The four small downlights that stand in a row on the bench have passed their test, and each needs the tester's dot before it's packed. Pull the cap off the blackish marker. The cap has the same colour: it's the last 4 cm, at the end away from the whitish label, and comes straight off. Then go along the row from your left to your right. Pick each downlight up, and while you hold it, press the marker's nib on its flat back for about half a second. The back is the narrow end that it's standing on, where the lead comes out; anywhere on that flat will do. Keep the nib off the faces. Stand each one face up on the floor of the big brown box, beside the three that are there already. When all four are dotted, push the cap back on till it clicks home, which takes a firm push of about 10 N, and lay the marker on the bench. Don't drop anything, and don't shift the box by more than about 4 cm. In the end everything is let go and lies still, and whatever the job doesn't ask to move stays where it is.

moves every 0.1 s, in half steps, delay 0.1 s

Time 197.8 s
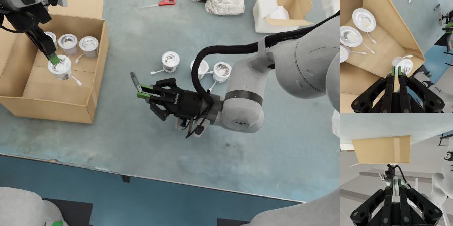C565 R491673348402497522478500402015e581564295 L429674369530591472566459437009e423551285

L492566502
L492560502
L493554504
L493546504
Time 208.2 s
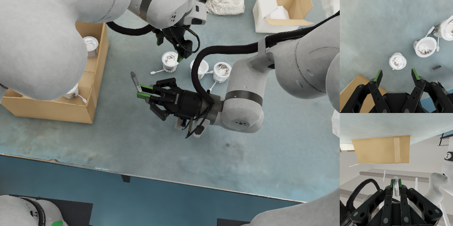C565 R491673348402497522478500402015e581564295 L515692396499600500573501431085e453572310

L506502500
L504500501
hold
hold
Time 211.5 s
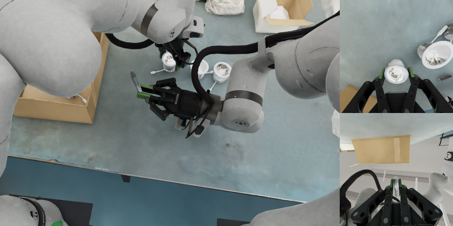C565 R491673348402497522478500402015e581564295 L516706396500600500573500431066e456578314

L495500497
L495500497
L495500497
L495500497
L495500497
L495500497
L495474497
L495448497
L494402494
L490360488
L481332470
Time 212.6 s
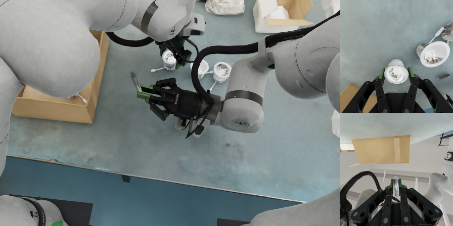C565 R491673348402497522478500402015e581564295 L517701396500600501573500431066e456576313

L482364468
L475366451
L468372435
L462364422493498498490
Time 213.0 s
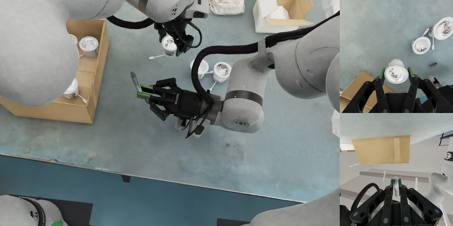C565 R491673348402497522478500402015e581564295 L514682395499600502572503431066e451567305

L456352411493498498490
L467384426494498495490
L466382423494500495490
L465380421494500495490
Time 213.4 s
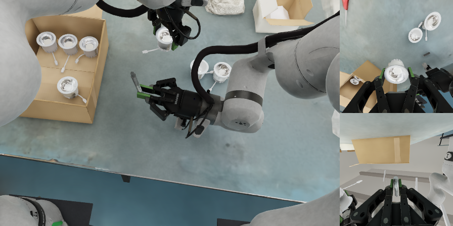C565 R491673348402497522478500402015e581564295 L510666388497600502573504431066e446559295

L461366414493500496490
L454360405494502494490
L450358396494502494490
L446390391496502493490
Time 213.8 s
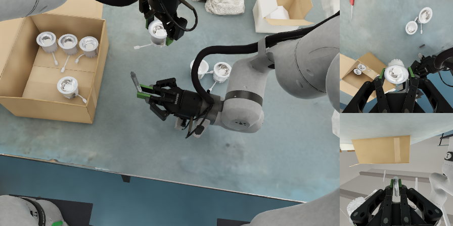C565 R491673348402497522478500402015e581564295 L503648378497600502573504432066e439552281

L447420389496502493490
L458450404494502494490
L459472408494504494490
L460482410494504494490
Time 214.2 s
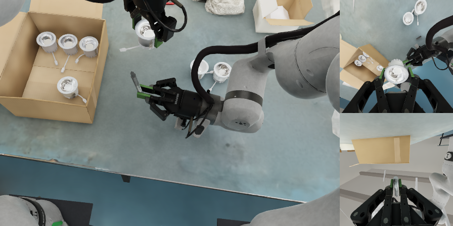C565 R491673348402497522478500402015e581564295 L496637366497600502574503433066e432547267

L461486414496504493490
L462484415496502493490
L467488426498502492490
L474492437498502492490
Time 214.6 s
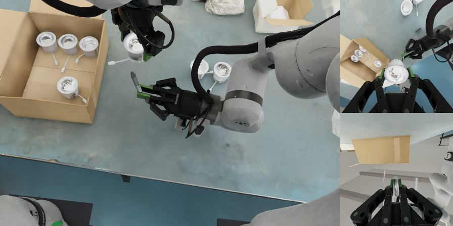C565 R491673348402497522478500402015e581564295 L490638355497600501574503432066e427547257

L486492454498502492490
L497498470500504492490
L505504484500504492490
L512500490500504492490
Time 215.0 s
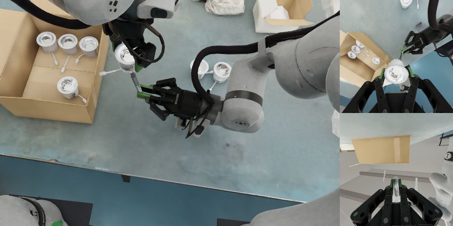C565 R491673348402497522478500402015e581564295 L486640350496600500574503432066e424547251

L515502493500502492490
L515500495500502492490
L518496497500502492490
L518496497498502492490
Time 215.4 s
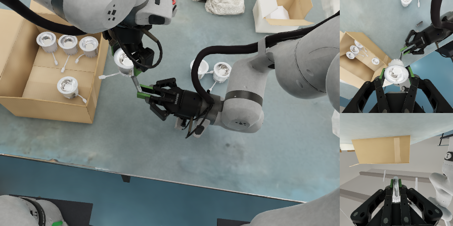C565 R491673348402497522478500402015e581564295 L485643349496600501574503432066e424547251

L518498499498502492490
L518502499498502492490
L519506501498502492490
L518504499498502492490
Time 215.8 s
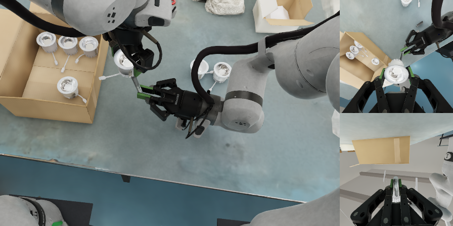C565 R492673348402497522478500402015e581564295 L485644349496600501574503432066e424547251

R498496501 L518502499498502492490
R498494501 L518500499498502492490
R498494501 L518500499496502493490
R498494501 L518500497496502493490
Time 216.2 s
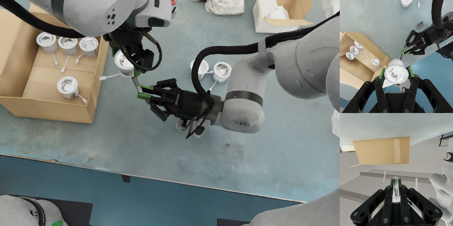C565 R492673348402498522478500402015e581564295 L485644349497600501574504432066e424547251

R498494501 L518500497496502493490
R498494501 L516500497496502493490
R498494501 L512500498
R498494501 L510500499
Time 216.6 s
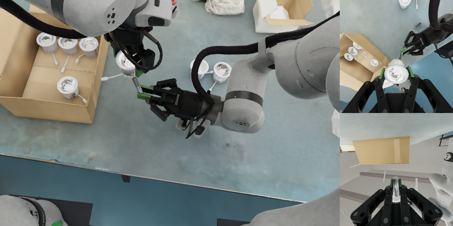C565 R492673348402498522478500402015e581564295 L486644349499600501573501432066e424547251

R498494501 L508500500
R498496501 L506500500
R498496501 L504500501
R498496501 L504500501
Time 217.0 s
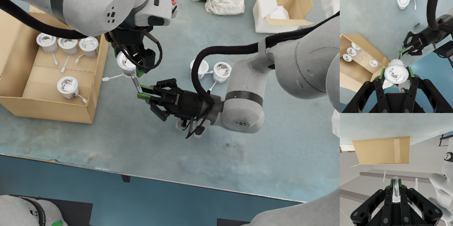C565 R492673348402497522478500402015e581564295 L487644349500600500573500432066e424547251

R498496501 L504476501
R498496501 L504452501
L475444506
L444444507
R502512499 L433450508
R506518498498502494490 L415458509
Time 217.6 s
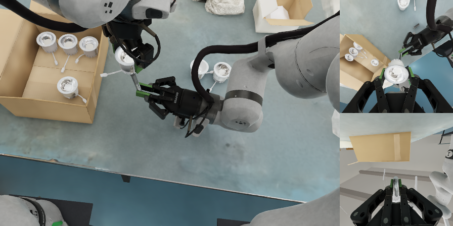C565 R491670348403494521479500402015e581564295 L485641350501600499573499431066e424547250

R506518498498502494490 L406464508
R506518498498502494490 L395472507
R506518498498502494490 L413478501
R504514499 L408486501504502505490
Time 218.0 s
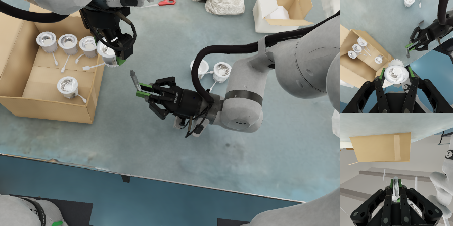C565 R491671348402495521478500402015e581564295 L474638353502600498573497432066e422547248

R504510499 L404492500504502507490
R502504501 L392498503504502507490
L411494502504502505490
L410500506506500505490
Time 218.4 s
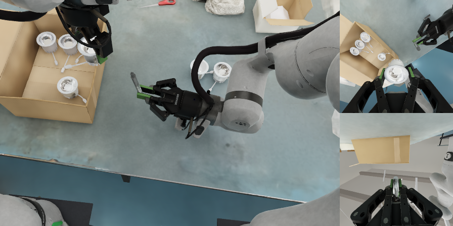C565 R492673348402496522478500402015e581564295 L462640354502600497573497432066e420548246

L409506509506502505490
L399512512508502506490
L417506509506502506490
L415508509506500505490
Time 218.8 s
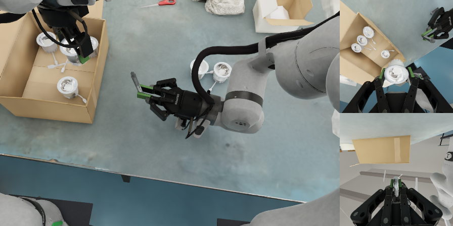C565 R492673348403496522478500403015e581564295 L451644356502600497573497432066e419548245

L414510512506502505490
L402516515506502505490
L418510512506502506490
L416512513506502506490
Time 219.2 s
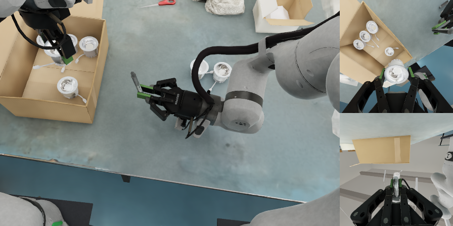C565 R492673348403496522478500403015e581564295 L442647357502600498573497432066e419548245

L415516515504502507490
L405522518504502505490
L419516516504502505490
L419524516502502506490
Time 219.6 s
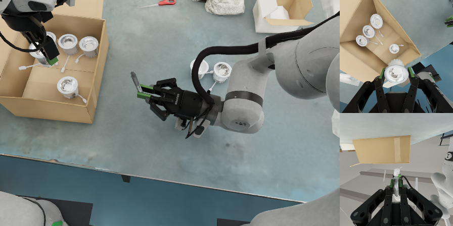C565 R492673348403496522478500403015e581564295 L431651359502600499573497432066e418548246

L419530516502502508490
L413540518502502508490
L431530513502502508490
L443542511502502506490
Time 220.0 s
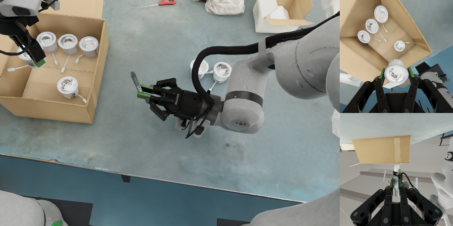C565 R492673348403496522478500403015e581564295 L420658361503600499573497432066e418547250

L457556509502502506490
L465550509502502506490
L475562506500502506490
L481568506502502506490
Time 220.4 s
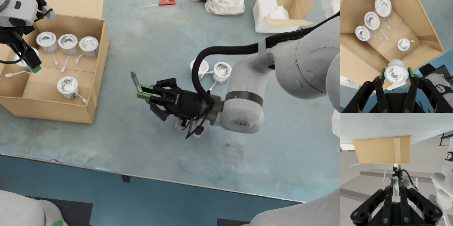C565 R492673348403496522478500403015e581564295 L415667361502600499573498432066e418547256

L485554505502502506490
L489558503
L491560505
L494564506
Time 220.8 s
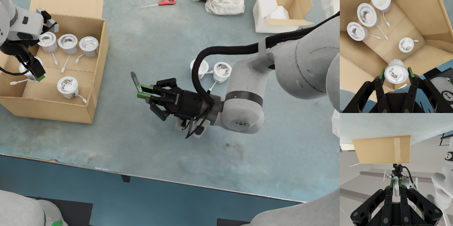C565 R492673348403496522478500403015e581564295 L414678361501600499573499432066e419547264

L495566506
L498562507
L499556509
L501546510
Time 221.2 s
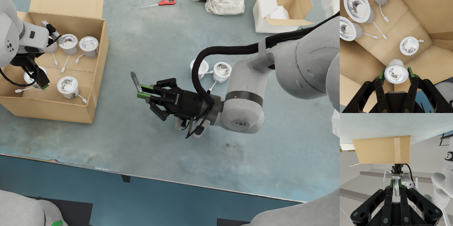C565 R492673348403496522478500403015e581564295 L413688361500600499573500432066e421548271

L503540510
L503534510
L505532509
L504526507
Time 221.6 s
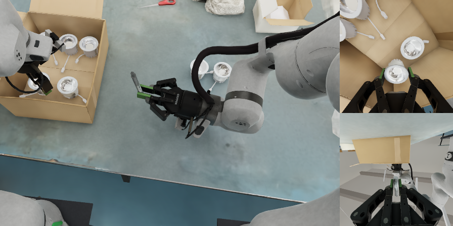C565 R492673348403496522478500403015e581564295 L413697361500600499574500432066e423550280

L504522507
L504512507
L506508506
L507506508
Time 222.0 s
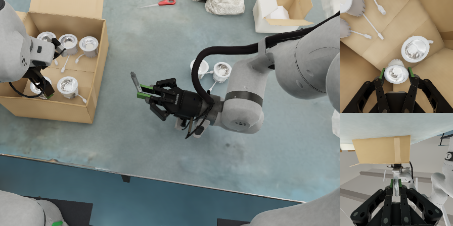C565 R492673348403496522478500403015e581564295 L413702360500600499574500432066e424551284

L509504508
L508504506
L510506505
L510502505
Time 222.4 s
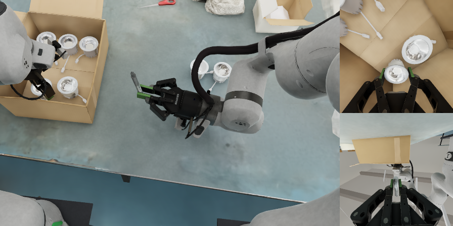C565 R492673348403496522478500403015e581564295 L413704360499600499574500432066e424552286

L511496507
L509492510
L509490510
L509490510
L509490510
L509490510
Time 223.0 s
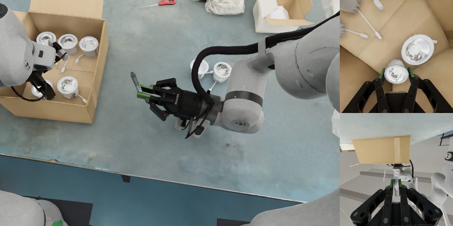C565 R492673348403496522478500403015e581564295 L413705360499600499574500432066e424552288

L507492508
L502492506
L497492503
L494492502
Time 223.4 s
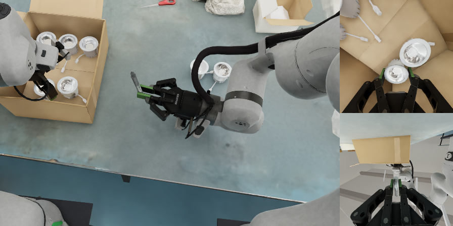C565 R492673348403496522478500403015e581564295 L414705361500600500573500431066e425552288

L496494501
L499494498
L501496498
L501498496
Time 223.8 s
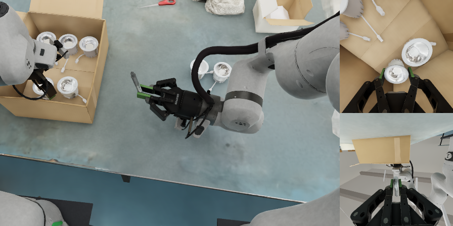C565 R492673348403496522478500403015e581564295 L414704361499600501573501432066e425552287

L501500496
L500500494
L501500496
hold
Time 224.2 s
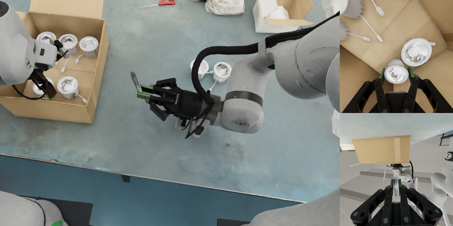C565 R492673348403496522478500403015e581564295 L414704361500600500573500432066e425552287

hold
hold
hold
L500504500500500500514
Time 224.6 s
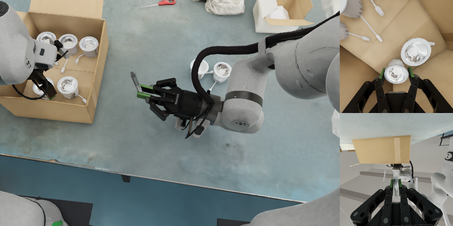C565 R492673348403496522478500403015e581564295 L414704361500600500573500432066e425552287

L500506500500500500513
L500504500500500500513
L500500500500500500506
L500474500
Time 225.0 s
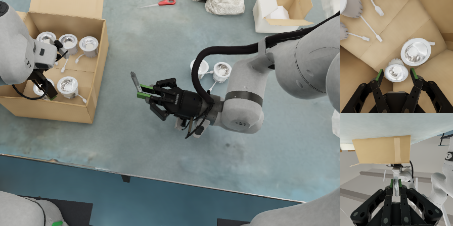C565 R492673348403496522478500403015e581564295 L414704361500600500573500432079e424552286

L500446500
L500400500
L498362501
L500336500502498501500
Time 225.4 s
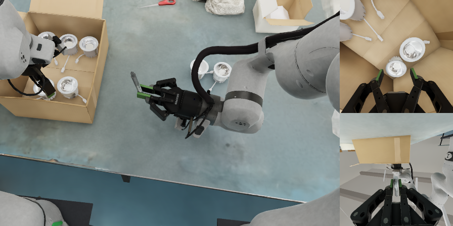C565 R492673348403496522478500403015e581564295 L414697361501600499572499430079e423550280

L500326500502500501500
L524366503
L549412510503500503500
L572452516502502506500
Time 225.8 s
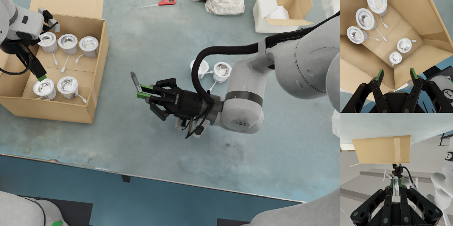C565 R492673348403496522478500403015e581564295 L416674361503600500570498429079e419547261

L588484521500502508500
L592500528499500509500
L593508532498500507500
L572512530497498505500
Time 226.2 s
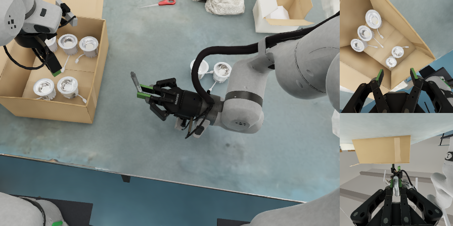C565 R492673348403496522478500403015e581564295 L429668362502600501567499426079e419547257

L573514534
L580516536497496503500
L591516539499498502500
L579516534
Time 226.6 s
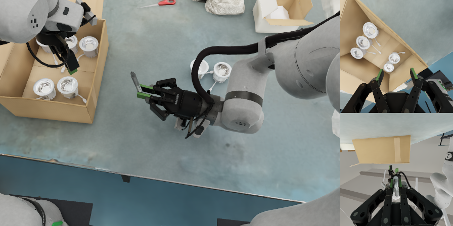C565 R492673348403496522478500403015e581564295 L440668365501600501566500424079e421547261

L584518535
L586518536498496501500
L596518540498498501500
L584518535
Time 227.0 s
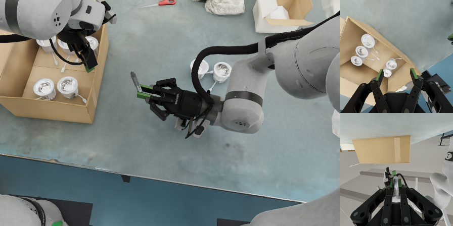C565 R492673348403496522478500403015e581564295 L452668367500600501564501423079e424547265

L586522535
L590524535496496501500
L599524537496498501500
L585524533
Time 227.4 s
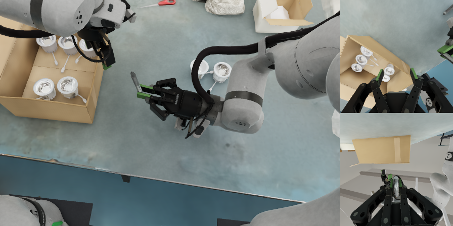C565 R492673348403496522478500403015e581564295 L463668370500600501562501422079e428548270

L590528533
L592534535496496501500
L601536536496498501500
L587536532
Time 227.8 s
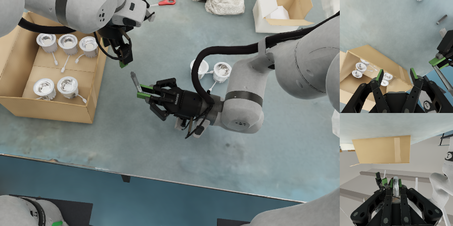C565 R492673348403496522478500403015e581564295 L475669373500600501560501420079e432549276

L589542531496496501504
L591546533496496501500
L600550532498498499500
L587548530
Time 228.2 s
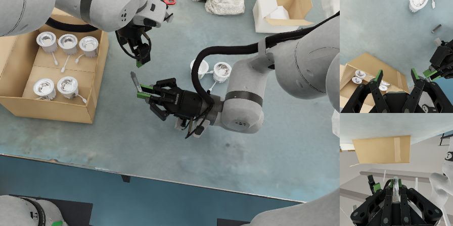C565 R492673348403496522478500403015e581564295 L487671376500600501559501419083e437551282

L588552530
L593554532498496501500
L602556534498498501500
L589554531
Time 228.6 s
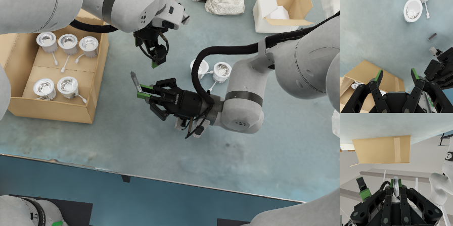C565 R492673348403496522478500403015e581564295 L498674378500600501557501418083e442554288

L589556531
L590558533498498501500
L596560535
L583556531
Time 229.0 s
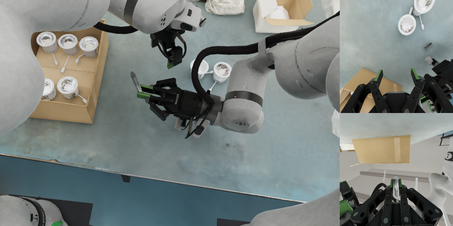C565 R492673348403496522478500403015e581564295 L510678381501600501555500417083e448559293

L585558531497498503500
L587560532
L594562534499500504500
L583560531
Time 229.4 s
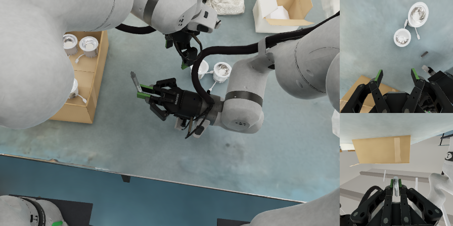C565 R492673348403496522478500403015e581564295 L520681383501600500554499416083e453563298

L576560529
L565558528
L556554527499496502500
L549550525
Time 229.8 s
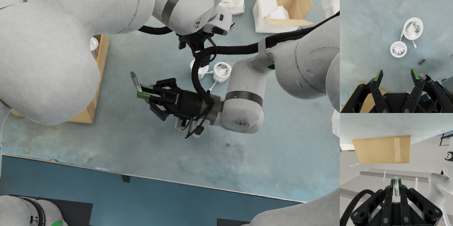C565 R492673348403496522478500403015e581564295 L531685386501600500552499415083e460570303

L542548521
L535546519501496504500
L532546515
L529546514
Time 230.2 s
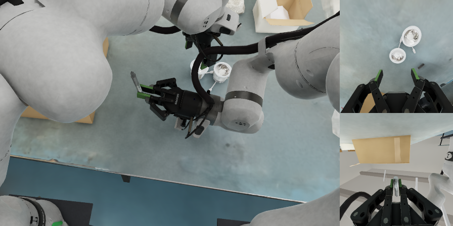C565 R492672348403496522478500403015e581564295 L537686388501600500551499414083e463574305

L527546513
L525546513
L521544513499496502500
L516542510
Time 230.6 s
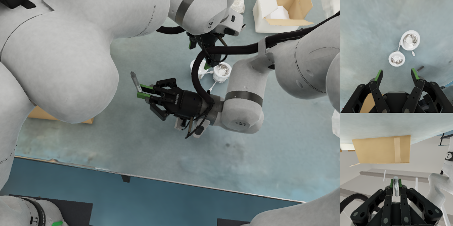C565 R492672348403496522478500403015e581564295 L539687388501600500551500414083e464576306

L511540509
L509538508
L506538506
L506538505
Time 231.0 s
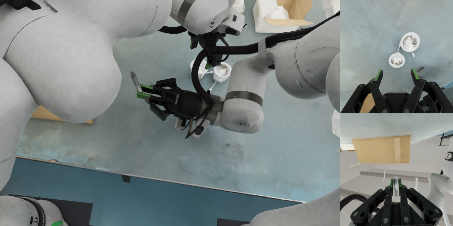C565 R492672348403496522478500403015e581564295 L541688389501600500551500414083e465577307

L506536505
L504526505
L502512508
L500500508
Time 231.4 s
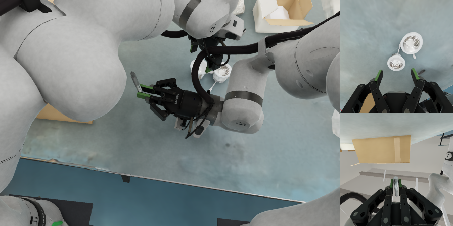C565 R492672348403496522478500403015e581564295 L541692389499600499552500414083e467580309

L499494504
L500494500
L501496496
L501498496
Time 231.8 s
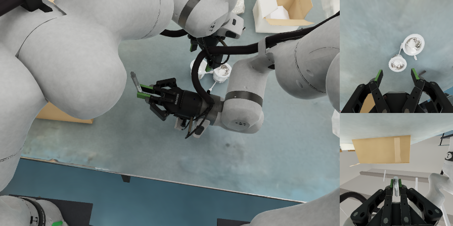C565 R492672348403496522478500403015e581564295 L541693390500600499553500415083e466581310

L499498496
L497498497
L497498497
L497498497
L495498497
L495498497
L494498495
L494498495
L495498497
L497498497
